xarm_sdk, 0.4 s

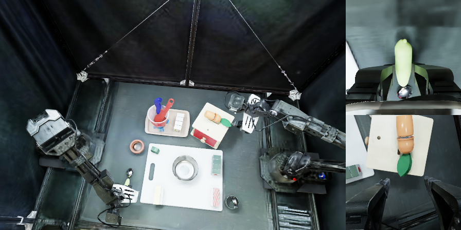R 151 -212 216, 23 38 -90, 96 -26 14, 52. L -151 234 13, 24 0 -97, 8 100 2, 19. Camera -274 25 1056, 44 3 -90, 10 -100 1
right.set_servo_cartesian([150.6, -212.5, 215.8, 171.4, -24.9, 78.4])
right.set_gripper_position(703)
left.set_servo_cartesian([-150.8, 233.9, 13.0, 178.7, 14.1, 175.0])
left.set_gripper_position(263)

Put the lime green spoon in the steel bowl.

right.set_servo_cartesian([150.6, -212.5, 215.8, 171.5, -24.9, 78.5])
right.set_gripper_position(712)
left.set_servo_cartesian([-145.3, 203.2, 56.7, 177.7, 8.9, 176.4])
left.set_gripper_position(105)
